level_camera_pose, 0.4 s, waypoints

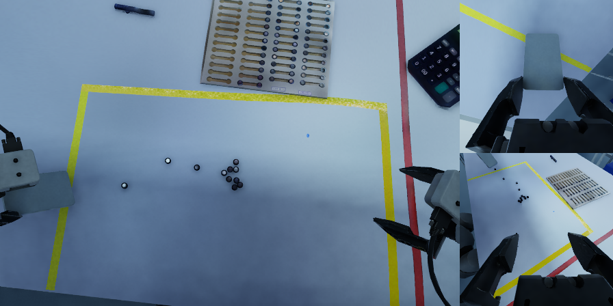R 234 560 77, -67 62 41, 53 1 85, 79. L -336 590 84, 7 100 4, 35 1 -94, 62. Camera 691, -1 97 25, 100 1 0
R558640269433562541553501585079 L416647271507600504535501406062

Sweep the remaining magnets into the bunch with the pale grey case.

R559640269433561542554501584080 L398654270494600498530500405021
